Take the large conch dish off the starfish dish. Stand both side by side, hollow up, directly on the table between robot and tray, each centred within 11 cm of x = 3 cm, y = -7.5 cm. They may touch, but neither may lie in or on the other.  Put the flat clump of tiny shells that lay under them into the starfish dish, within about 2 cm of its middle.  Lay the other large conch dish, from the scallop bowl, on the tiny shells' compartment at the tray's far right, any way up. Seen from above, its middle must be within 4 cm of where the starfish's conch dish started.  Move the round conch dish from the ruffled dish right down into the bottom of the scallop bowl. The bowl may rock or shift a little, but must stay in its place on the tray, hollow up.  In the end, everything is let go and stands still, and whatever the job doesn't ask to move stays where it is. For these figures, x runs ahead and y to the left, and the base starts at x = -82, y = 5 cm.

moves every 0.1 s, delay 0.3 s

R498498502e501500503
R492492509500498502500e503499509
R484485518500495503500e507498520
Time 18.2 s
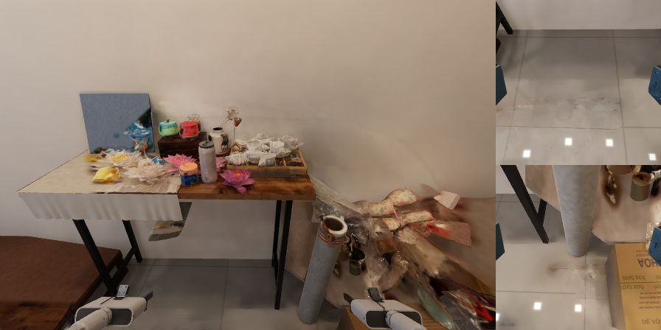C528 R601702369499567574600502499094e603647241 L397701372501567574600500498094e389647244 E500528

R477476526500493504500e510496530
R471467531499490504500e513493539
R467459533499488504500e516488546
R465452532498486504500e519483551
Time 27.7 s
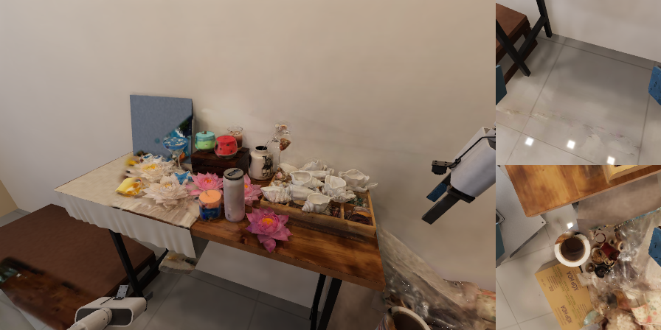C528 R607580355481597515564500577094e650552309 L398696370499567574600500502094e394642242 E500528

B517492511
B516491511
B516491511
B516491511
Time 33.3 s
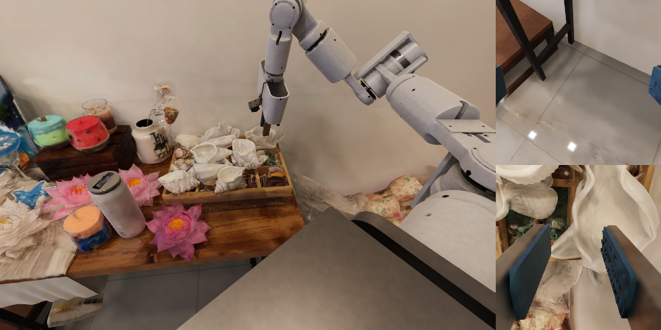C542 R514595399495597523485476596032e575552380 L341695277454567558579500561094e415641173 E462542

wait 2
R500508503501499502500
R499515505502499503500
R499518505
R499517505501500501500
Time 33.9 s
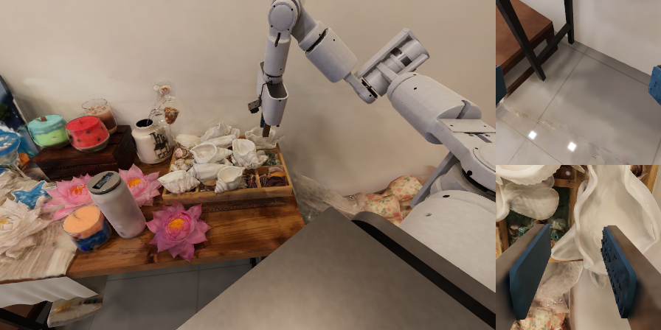C542 R514595400493597524485475596032e576552380 L341695277454567558579500561094e415641173 E462542

R499517504
R499516504
R499512503
R500509502
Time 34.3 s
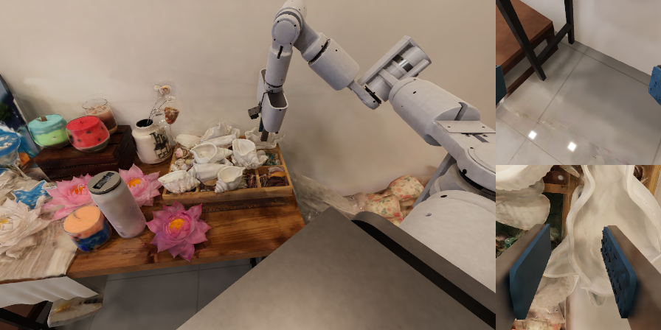C542 R513602402491596526485473595032e579556381 L341695277454567558579500561094e415641173 E462542

R500506502
R500504501
R500502501500500500468
R500501500500500500468
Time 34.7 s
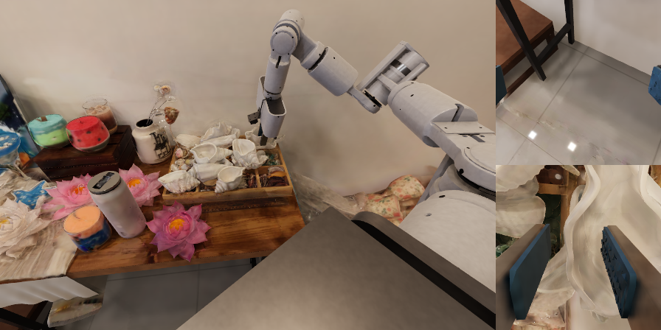C542 R513606403491596526485473595032e580558381 L341695277454567558579500561094e415641173 E462542

R500501500500500500479
R500501500500500500492
hold
hold
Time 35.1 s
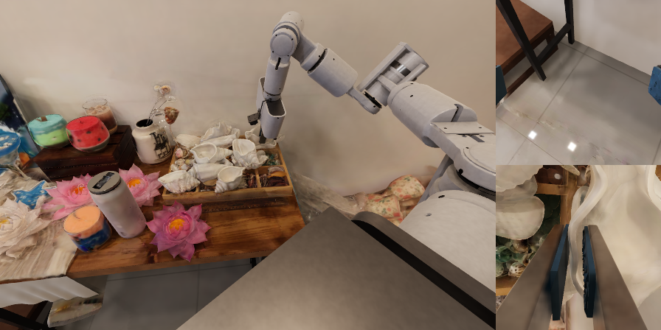C542 R513607403491596526485473595005e580558381 L341695277454567558579500561094e415641173 E462542

R500491500
R501483500
R505476499
R507470499
R508472498
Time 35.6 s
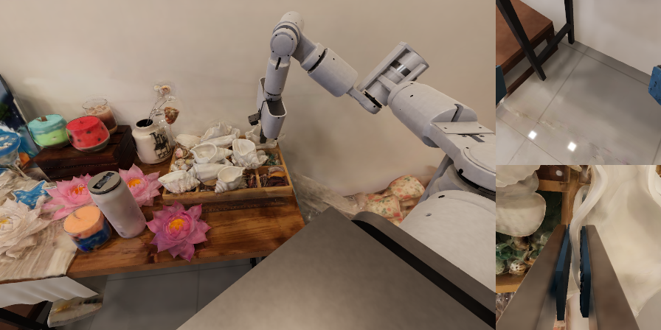C542 R514604403492596525485474595005e580557381 L341695277454567558579500561094e415641173 E462542

R509476497
R508483498
R506489498
R503495499
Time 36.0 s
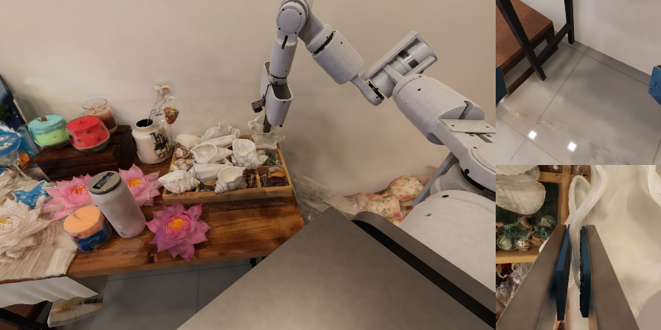C542 R517593402492596525485474595005e580552380 L341695277454567558579500561094e415641173 E462542

hold
hold
hold
R502498488
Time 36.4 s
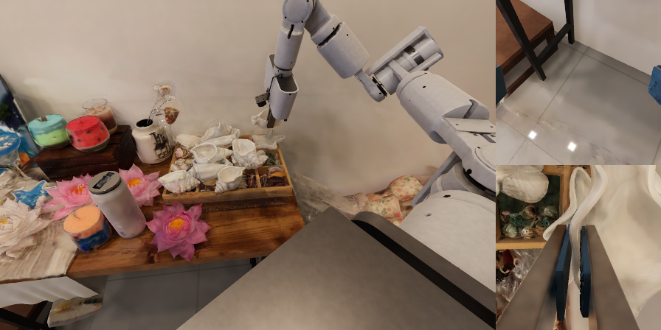C542 R519591401492596525485474595005e581550380 L341695277454567558579500561094e415641173 E462542

R504497476
R506496460500504499496
R508495448501509498496
R504497452502516496496e479480497
R499500462502522495496e470475494
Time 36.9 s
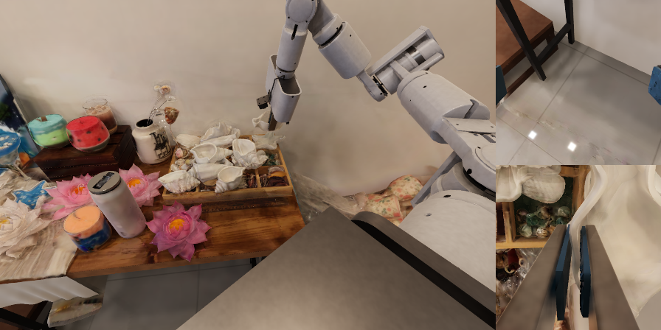C542 R521590392493597525489474596005e579548380 L341695277455567558579500561094e415641173 E462542

R497500470502523495496
R497501473502524494496
R496501474502525494496
R496501475502525494496e469482488
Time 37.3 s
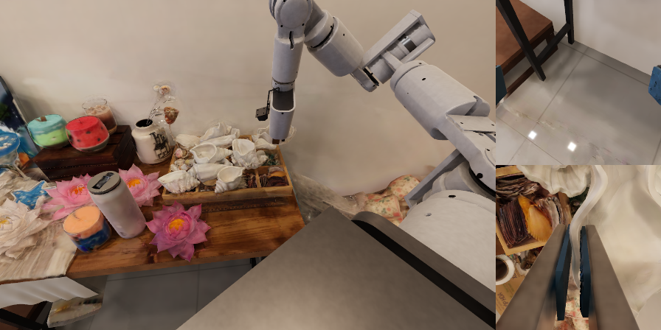C542 R521589374507596528517471594005e568542378 L341695277454567558579500561094e415641173 E462542

R496502475502525494496e474479487
R496500475502524494496
R496501475502524494496
R498501486501514497496e488489492 Le500500500
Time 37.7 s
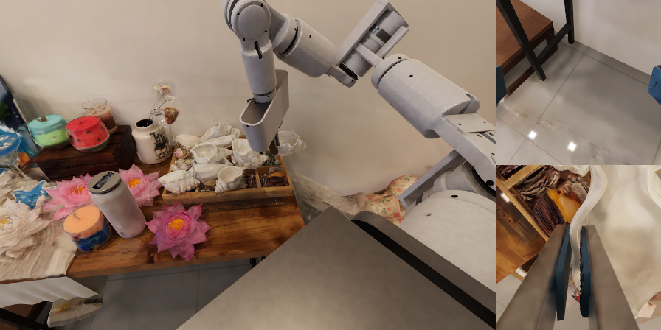C542 R519589364525594524550466580005e554538374 L341695277454567558579500561094e415641173 E462542

R498502485501514497496e491485491
R497502479502523495496
R496505474502525494496
R496508474502524495496e484496490
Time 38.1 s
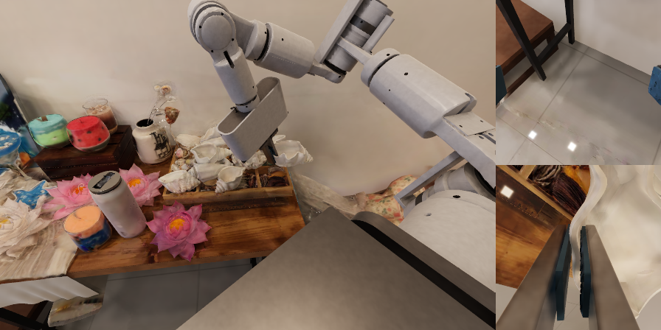C542 R518589356537591518568460561005e545534370 L341695277454567558579500561094e415641173 E462542

R496511475501523495496e489493491
R496520475501522495496
R497529475501522495496
R499538481500513497496
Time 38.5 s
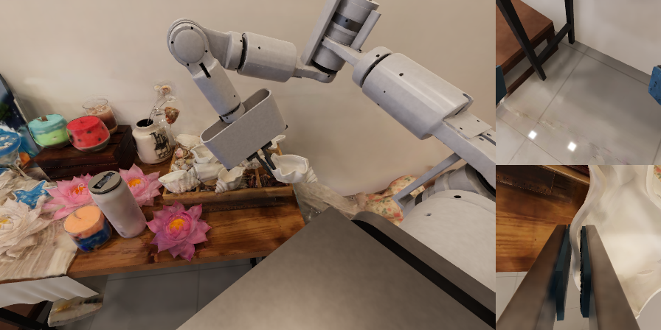C542 R516593345548588503583454532005e539535366 L341695277454567558579500561094e415641173 E462542

R501543488500505498496e497515502
R501541493e497512501
R501536495
R501526497
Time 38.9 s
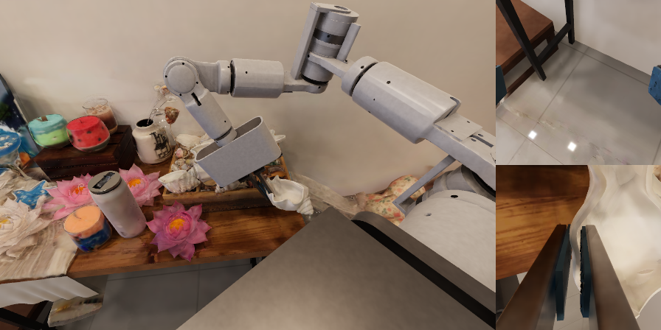C542 R516608337552585494585449513005e536540366 L341695277454567558579500561094e415641173 E462542

R501518498
R500509499
R500502499
hold
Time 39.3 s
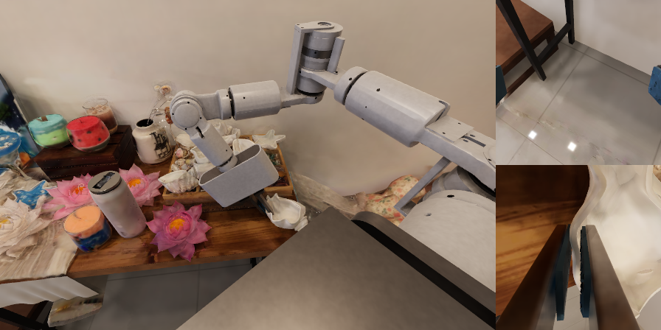C542 R516620336552585494585449513005e535545367 L341695277454567558579500561094e415641173 E462542

hold
R500502500
R500503500
hold
R500502500
R500502500
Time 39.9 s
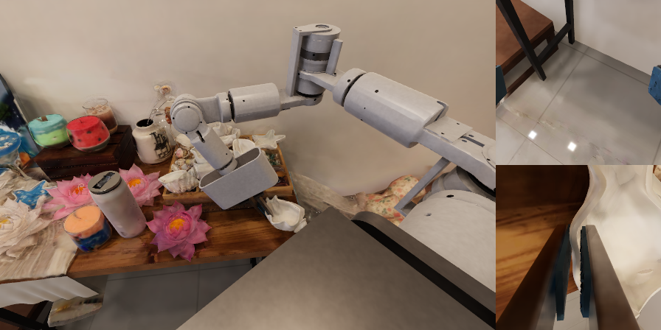C542 R515620336552585494585449513005e535546367 L341695277454567558579500561094e415641173 E462542

R501502500
R500502500
R500502500
R500502500
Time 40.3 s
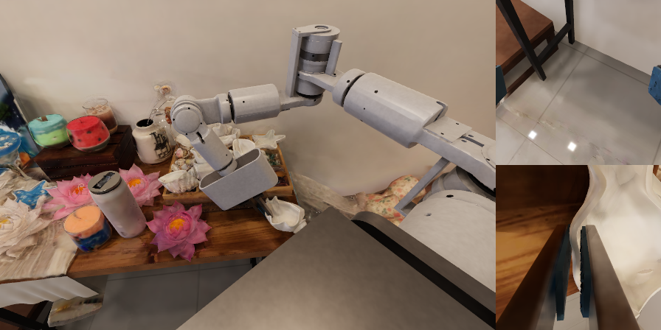C542 R515621335552585494585449513005e535546367 L341695277454567558579500561094e415641173 E462542

R500502500
R500503501
R500502501
R500500500
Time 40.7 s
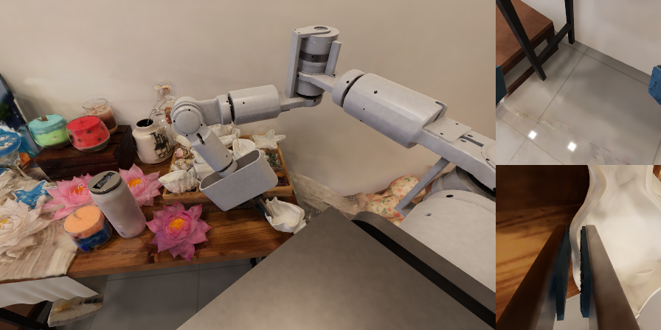C542 R516622335552585494585449513005e534547367 L341695277454567558579500561094e415641173 E462542

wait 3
R499500500500500500514
R499499500500500500514
R500499500500500500511
hold
hold
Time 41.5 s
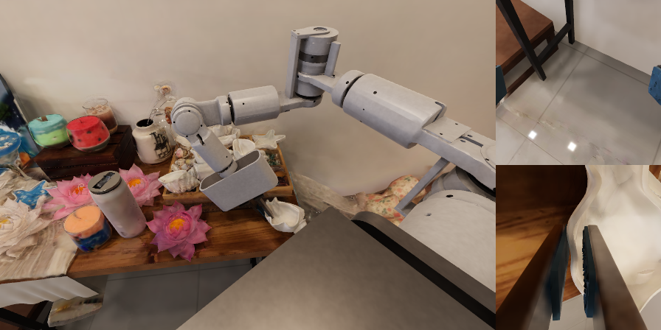C542 R516622335552585494585449513018e534547367 L341695277454567558579500561094e415641173 E462542

hold
R493490501
R487480502
R491471509499495505500
R498467517499491510500
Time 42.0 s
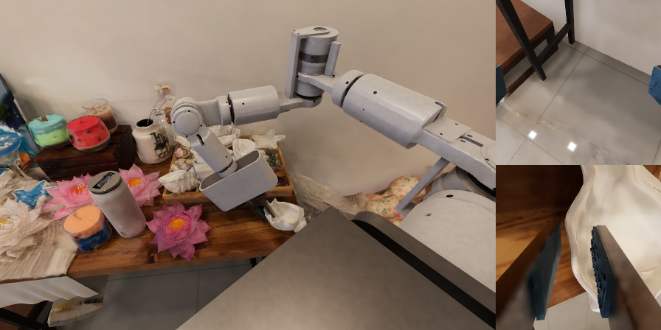C542 R515621336553585494585448513019e535545366 L341695277454567558579500561094e415641173 E462542

R506463527498486515500
R510461533497482518500
R510467542496480517500
R508474547496479515500
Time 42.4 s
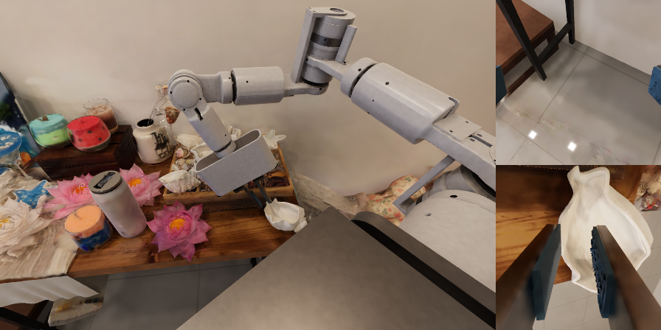C542 R513608342542591498588460526019e542537368 L341695277454567558579500561094e415641173 E462542

R505484555496478510500
R502492560495477507500
R501497562495476505505
R501500563496476505505
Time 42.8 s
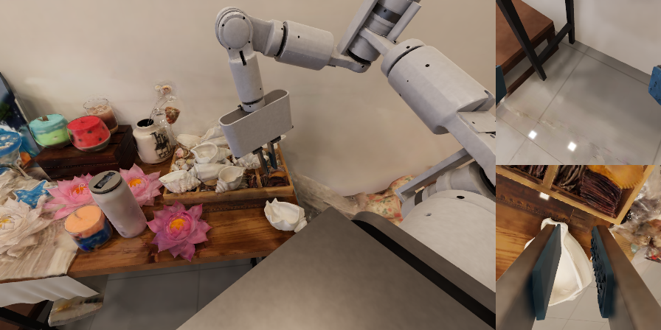C542 R517596362521598502580482558019e562531374 L341695278455567558579500561094e415641173 E462542

R501501560496477504500
R500502558496478504500
R497509545497486503500
R495517533499493502500
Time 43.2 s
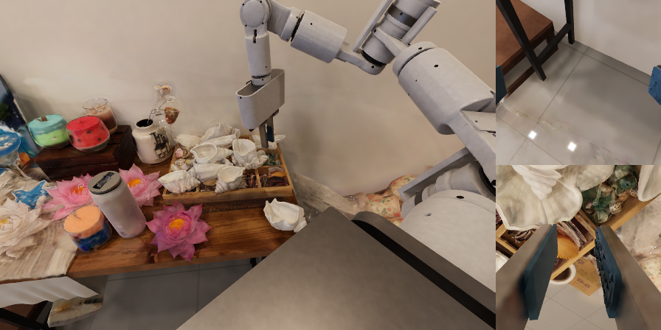C542 R517595388513599501552492585023e568533376 L341695277455567558579500561094e415641173 E462542

R494517520499497500500
R495514511
R497507504
R499502501
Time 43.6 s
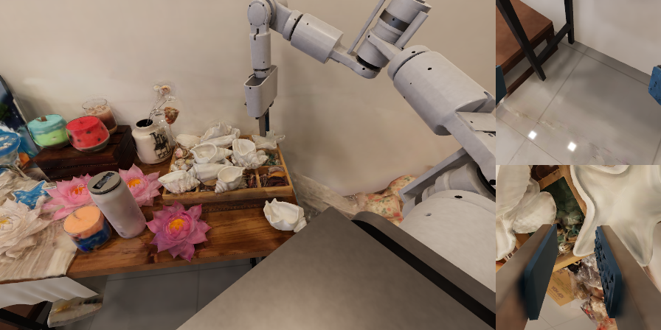C542 R515600404510600500540496592023e567535376 L341695277455567558579500561094e415641173 E462542

hold
hold
hold
R503509502499501503500
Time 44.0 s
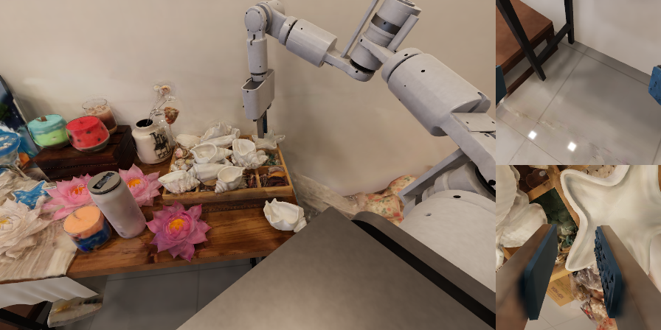C542 R514602405510599500540496592023e566537377 L341695277454567558579500561094e415641173 E462542

R506519504498502505500
R507523503498502504500
R505522501498501502500
R502518500
R501515500
R501508500
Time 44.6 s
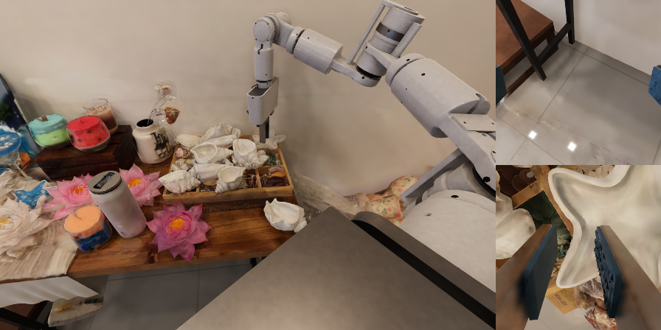C542 R516610406505600497542500591023e570541378 L341695277454567558579500561094e415641173 E462542

R501503500
hold
hold
R500501500
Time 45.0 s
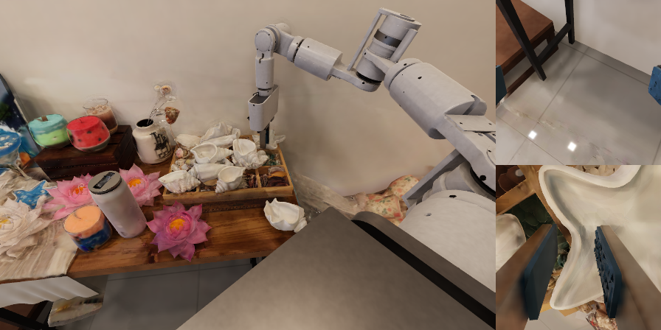C542 R516614406505600497542501591023e571543379 L341695277454567558579500561094e415641173 E462542

R500502500
hold
R499502500
R500503500
R500502500
R500502500
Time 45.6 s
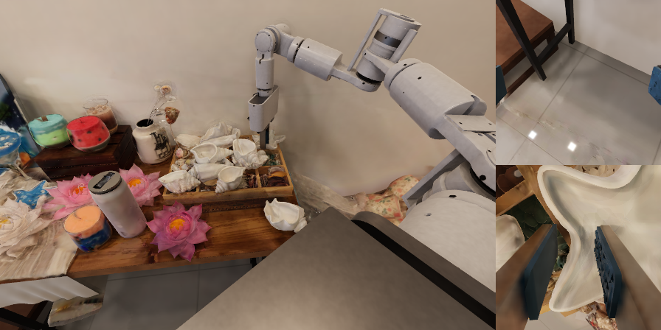C542 R516615406505600497542501591023e571543379 L341695277454567558579500561094e415641173 E462542

R500503500
R500502500
R500502500
R500502500
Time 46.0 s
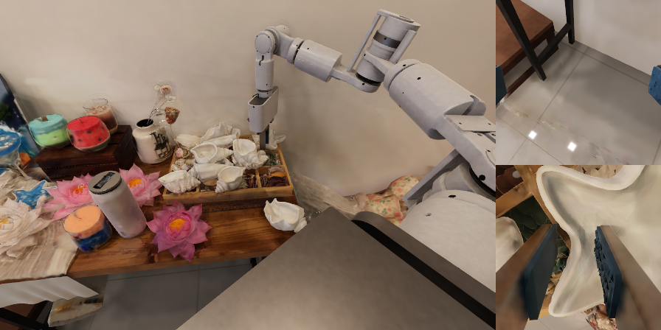C542 R516616406505600497542501591023e571544379 L341695277454567558579500561094e415641173 E462542

R500502500
R500502500
R500503500
R500502500
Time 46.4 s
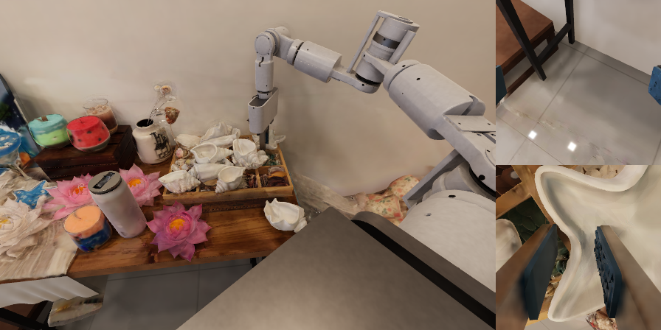C542 R516616406505600497542501591023e572544379 L341695277454567558579500561094e415641173 E462542

R500500500
hold
R500499500
hold
R500498500
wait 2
R500500500500500500477
R500500500500500500477
R500500500500500500487
R500500500500500500490
R500500500500500500491
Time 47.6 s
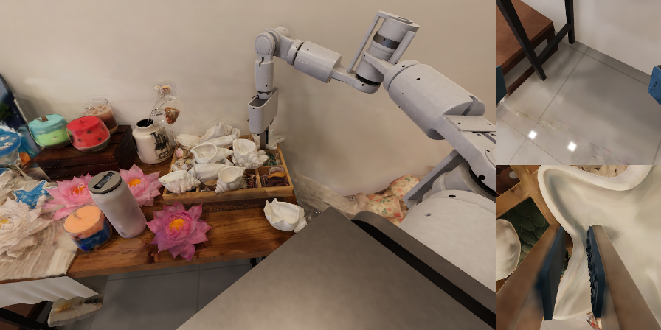C542 R516616406505600497542501591010e572544379 L341695277454567558579500561094e415641173 E462542

R501500500500500500491
R501491500
R500482500
R503473499
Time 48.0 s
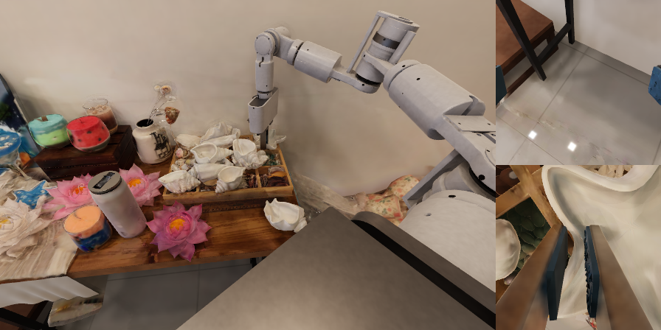C542 R516616406505600497542501591010e571543379 L341695277454567558579500561094e415641173 E462542

R506469498500500500493
R507471499500500500493
R507474499500500500493
R505481499
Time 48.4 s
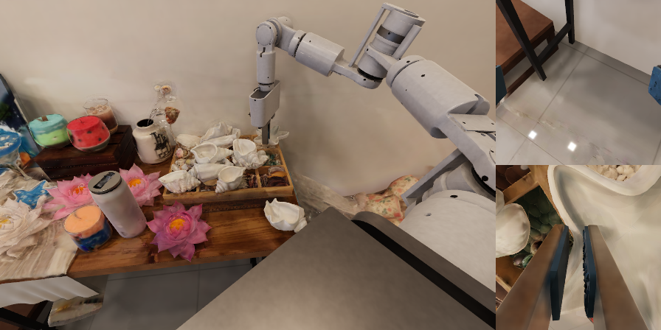C542 R518607405505600496542501591008e572540378 L341695277454567558579500561094e415641173 E462542

R503487499
R502494499
hold
hold
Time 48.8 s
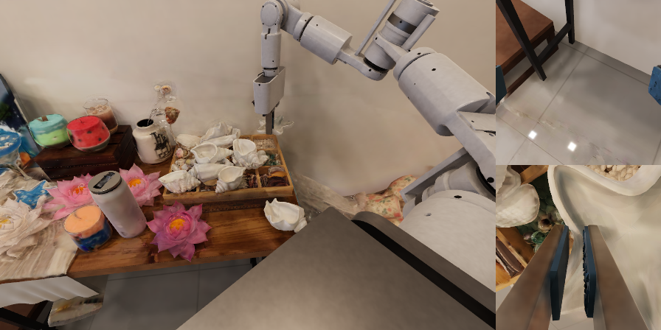C542 R520599405506600496542501591008e572535377 L341695277454567558579500561094e415641173 E462542

hold
R497494490
R494489480
R489484465501500501493
R485482452501502501493
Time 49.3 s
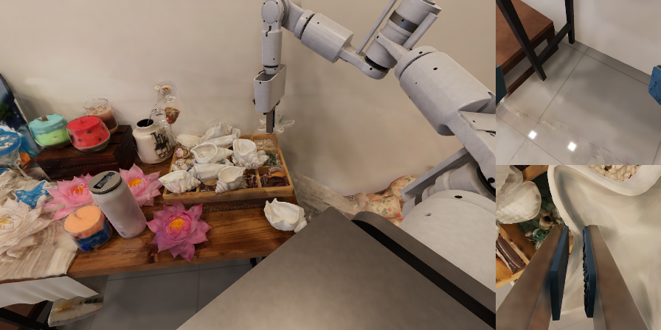C542 R520597403506600496542501591008e573534377 L341695277454567558579500561094e415641173 E462542

R483488445501504502493
R481495443502506503493
R480498442502507503493
R479499441502507503493
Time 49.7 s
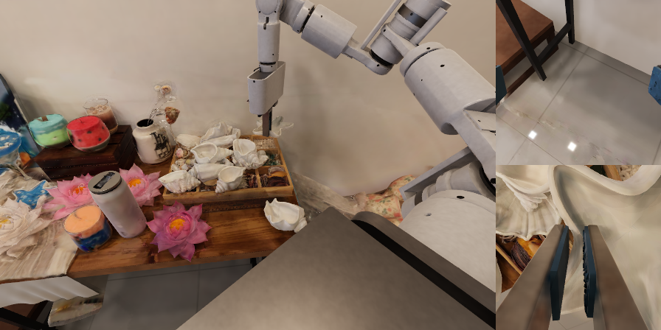C542 R514591385504600497547501589008e573532376 L341695277454567558579500561094e415641173 E462542

R479499442502507504493
R479498442503506504493e474495494
R479499441503506503493e467494492
R479500441502507503493
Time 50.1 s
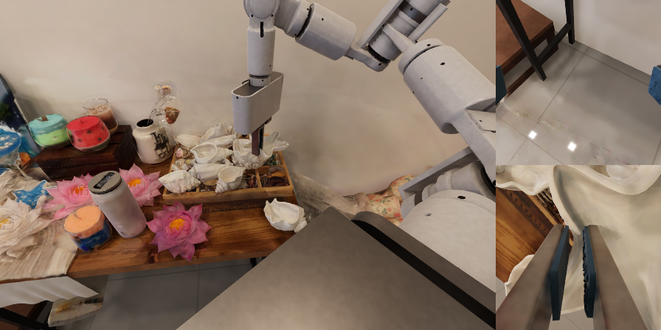C542 R505590360499600500558501582008e567529374 L341695277454567558579500561094e415641173 E462542

R481509448502506503493
R483518453502504503493
R488528466501502501493
R491536477501501500493
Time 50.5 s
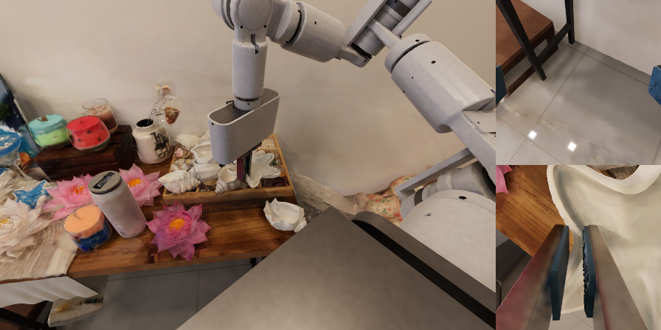C542 R497591336494600504567501575008e555527371 L341695277454567558579500561094e415641173 E462542

R494542486
R496544490
R497540493
R498536494
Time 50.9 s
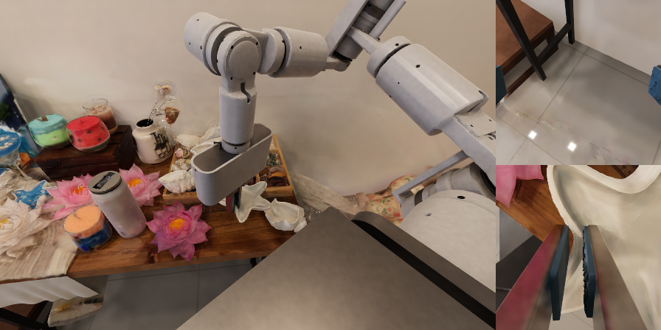C542 R492605325492599507569500573008e545530368 L341695277454567558579500561094e415641173 E462542

R499526496
R499518497
R499509498
R500503499
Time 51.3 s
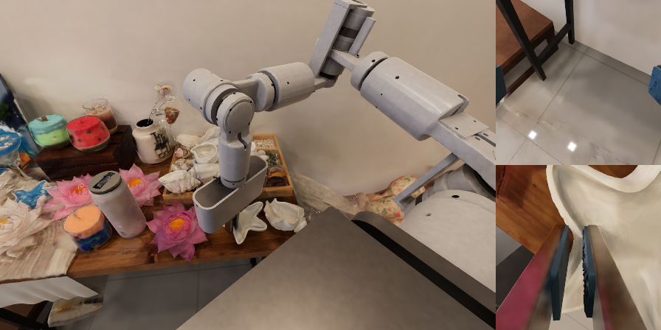C542 R492620323493600506569500573008e541537368 L341695277454567558579500561094e415641173 E462542

hold
hold
R500501500
R500502500
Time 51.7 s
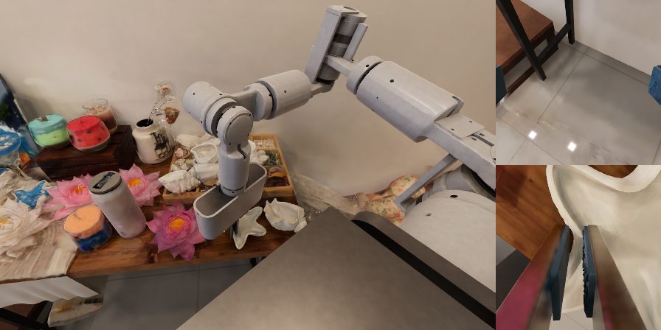C542 R491622323493600507569500573008e540539369 L341695277454567558579500561094e415641173 E462542

R500502500
R500502500
R500503500
R500502500
R500502500e502493499
R499502500e502492499
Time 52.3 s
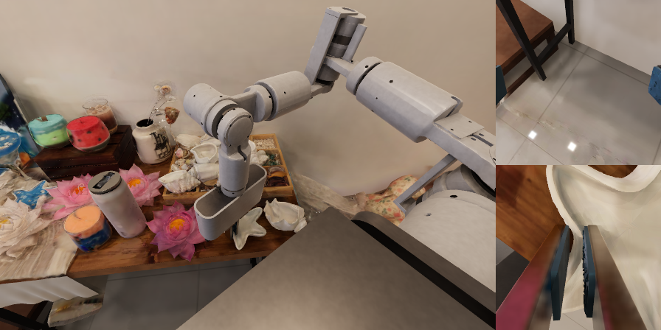C542 R491623323493600507569500573008e540539369 L341695277454567558579500561094e415641173 E462542

R499501500
R500502500
R500503500
R500502500
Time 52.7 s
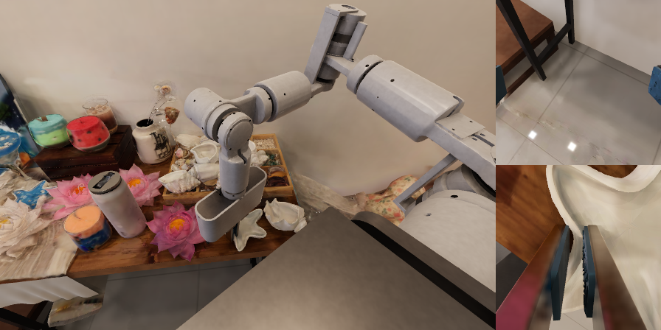C542 R491624322493600506569500573008e540539368 L341695277454567558579500561094e415641173 E462542

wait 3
R500499500
R500498499
hold
R501499500500500500514
R501498500500500500514
R500499500500500500510
hold
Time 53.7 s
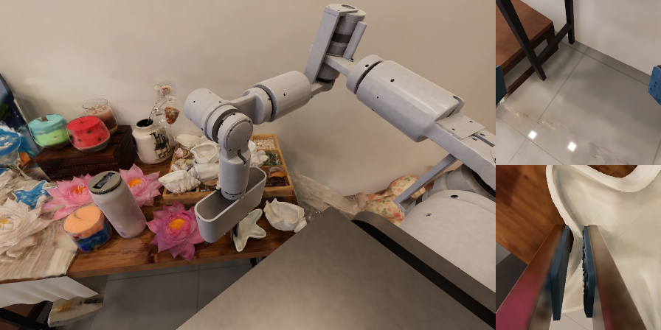C542 R491624322493600506569500573010e540538368 L341695277454567558579500561094e415641173 E462542

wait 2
R501488499
R502477498
R505471507500503500500
R509468515499505499500
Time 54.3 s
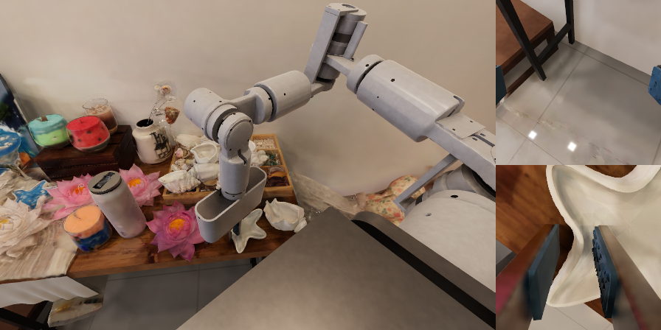C542 R492622322493600506568500573021e541537368 L341695277454567558579500561094e415641173 E462542

R514463528499509499500
R518460538499512499500
R519463546499513500500
R519468550500514500500
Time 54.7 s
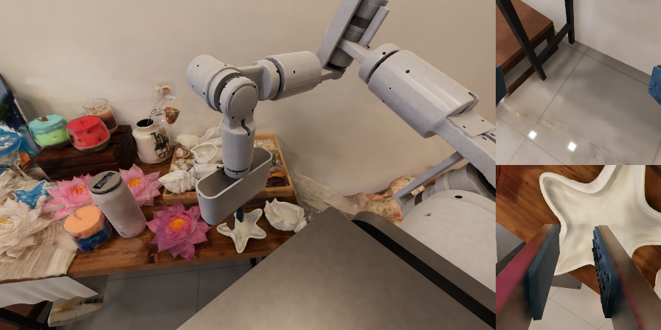C542 R495609328495600506574500568021e549530370 L341695277454567558579500561094e415641173 E462542

R517477554500514500500
R514485557500514500500
R512492560501514500500
R512496560502513500500
